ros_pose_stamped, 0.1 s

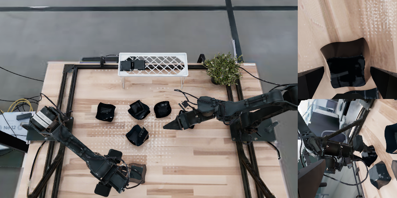R -46 -64 201, -25 94 -25, 35 -15 -93, 79. L -216 180 30, -1 0 -100, 96 -28 -1, 79. Camera -303 10 1049, 41 0 -91, 0 -100 0
right_pose: {position: {x: -0.0458, y: -0.0644, z: 0.2007}, orientation: {x: -0.758, y: -0.219, z: -0.011, w: 0.614}}
right_gripper: {position: 0.0795}
left_pose: {position: {x: -0.2156, y: 0.1795, z: 0.0305}, orientation: {x: -0.800, y: -0.600, z: 0.004, w: 0.002}}
left_gripper: {position: 0.0788}

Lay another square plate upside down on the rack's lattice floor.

right_pose: {position: {x: -0.0458, y: -0.0644, z: 0.2008}, orientation: {x: -0.758, y: -0.219, z: -0.012, w: 0.614}}
right_gripper: {position: 0.0798}
left_pose: {position: {x: -0.2162, y: 0.1786, z: 0.0453}, orientation: {x: -0.799, y: -0.601, z: 0.005, w: 0.001}}
left_gripper: {position: 0.0798}
